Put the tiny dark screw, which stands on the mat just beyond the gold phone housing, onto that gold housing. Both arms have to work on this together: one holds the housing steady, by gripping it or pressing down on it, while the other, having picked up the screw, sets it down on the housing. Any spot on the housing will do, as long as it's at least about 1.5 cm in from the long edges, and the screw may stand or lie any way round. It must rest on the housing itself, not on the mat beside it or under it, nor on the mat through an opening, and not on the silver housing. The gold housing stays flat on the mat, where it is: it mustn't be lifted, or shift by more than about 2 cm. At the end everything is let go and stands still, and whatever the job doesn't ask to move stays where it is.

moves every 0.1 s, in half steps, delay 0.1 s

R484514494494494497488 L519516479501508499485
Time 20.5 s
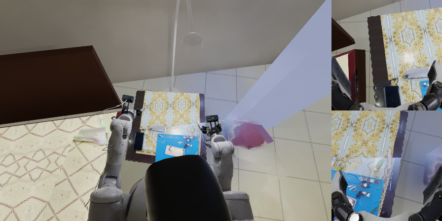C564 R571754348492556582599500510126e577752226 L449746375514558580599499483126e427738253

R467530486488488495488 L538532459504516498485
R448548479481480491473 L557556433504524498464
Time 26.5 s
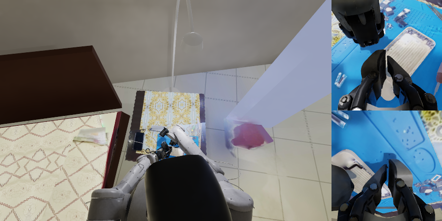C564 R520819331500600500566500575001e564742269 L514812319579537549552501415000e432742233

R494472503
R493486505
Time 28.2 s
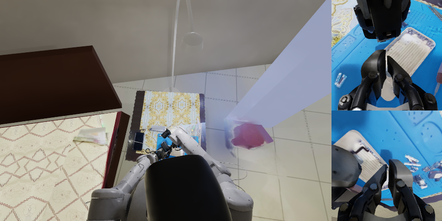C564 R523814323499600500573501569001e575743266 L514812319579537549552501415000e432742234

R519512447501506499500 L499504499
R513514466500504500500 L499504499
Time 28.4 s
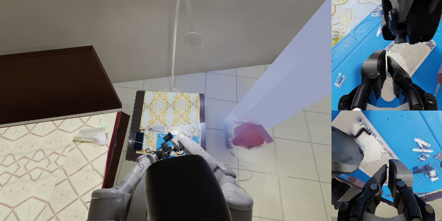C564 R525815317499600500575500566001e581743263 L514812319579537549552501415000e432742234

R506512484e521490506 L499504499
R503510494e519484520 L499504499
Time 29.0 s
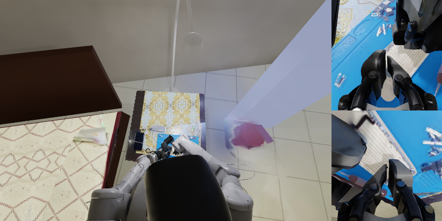C564 R526817314499600500576501565001e585742264 L514812319579537549552501415000e432742234

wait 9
R500500500500500500514
R500500500500500500509
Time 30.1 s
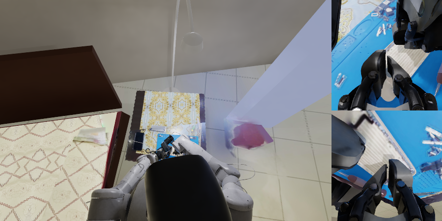C564 R526817313499600500576500565002e585742264 L514812319579537549552501415000e432742234

R501500501501500499505
R504502501
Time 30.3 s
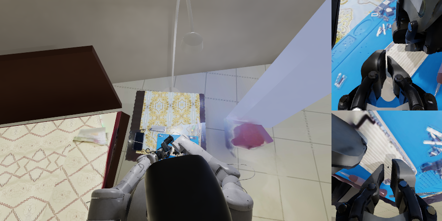C564 R526817313499600500576501565009e585742264 L514812319579537549552501415000e432742234

hold
hold
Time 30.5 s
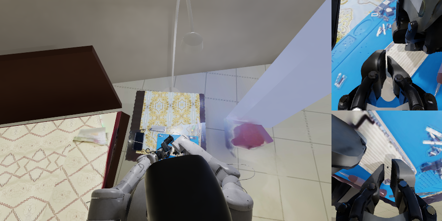C564 R526817313499600500576500565008e585742264 L514812319579537549552501415000e432742234

R501494501500500500505
R501488501500500500506
R504472498500500500512 L497490497
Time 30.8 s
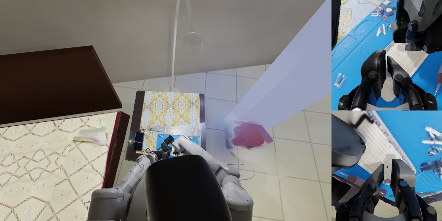C564 R527817313500600500576500565011e585741264 L514812319579537549552501415000e432742234

R503458500500500500509e528474526 L496478496
R511438500510500510513e566466512 L480450487
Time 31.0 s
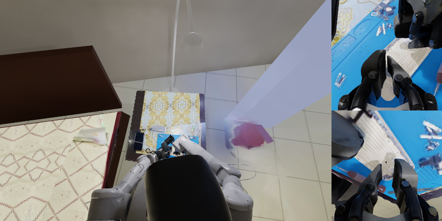C564 R527814313500600500576500565018e587740265 L514811319579538549552501415000e431741233

R521422503523498519509 L464428480
R513448495516498515506 L474448487
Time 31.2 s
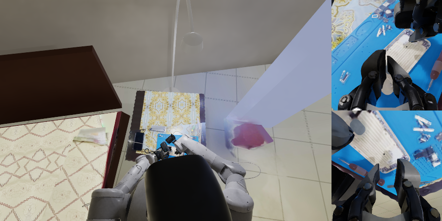C564 R529808314496600505576499565026e593737266 L511806317578538549553501415000e428741229

R498480493503498506500 L491478495
R493496496 L501494499
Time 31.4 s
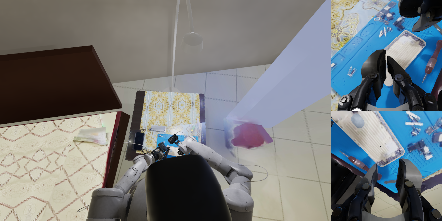C564 R531804313493599510576499565029e599736263 L509802316578538549553501415000e425739226

R494498497 L500496500
R494498497 L500494500
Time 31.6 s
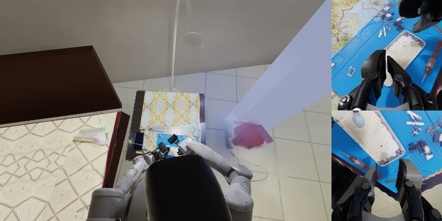C564 R531804313493599509576500565029e599736263 L509802316579538549553501415000e425739226

R494498497 L500494500
R496498499
hold
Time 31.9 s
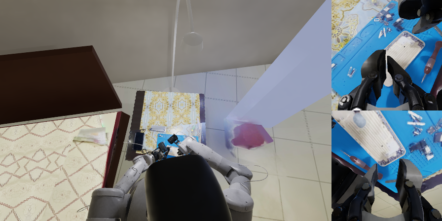C564 R530804313492599509576500565029e599736263 L509802316579538549552501415000e425739226

hold
hold
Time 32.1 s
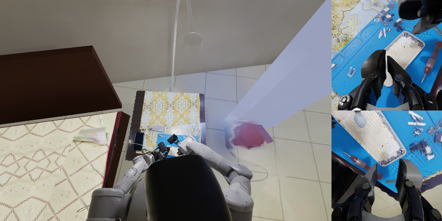C564 R530804313492599509576500565029e599736263 L509802316579537549552501415000e425739226

hold
hold
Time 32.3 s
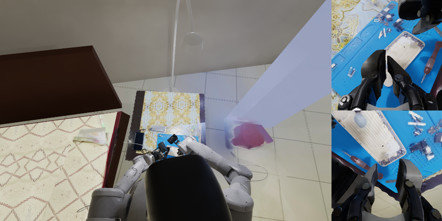C564 R530804313492599509576500565029e599736263 L509802316579537549552501415000e425739226

hold
hold
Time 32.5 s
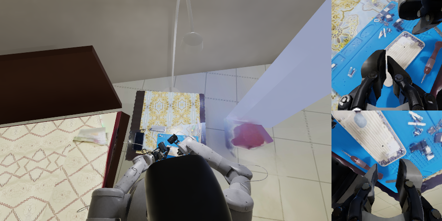C564 R530804313492599509576500565029e599736263 L509802316579537549552501415000e425739226

hold
hold
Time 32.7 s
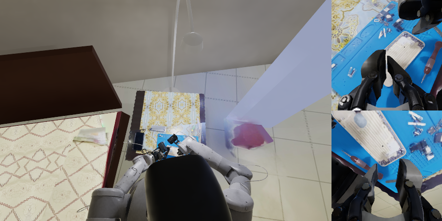C564 R530804313492599509576500565029e599736263 L509802316579537549552501415000e425739226

hold
hold
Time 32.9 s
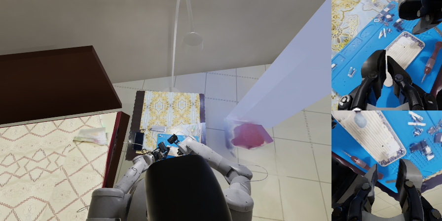C564 R530804313492599509576500565029e599736263 L509802316579537549552501415000e425739226

hold
hold
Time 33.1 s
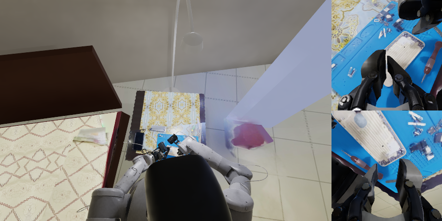C564 R530804313492599509576500566029e599736263 L509802316579537549552501415000e425739226

done
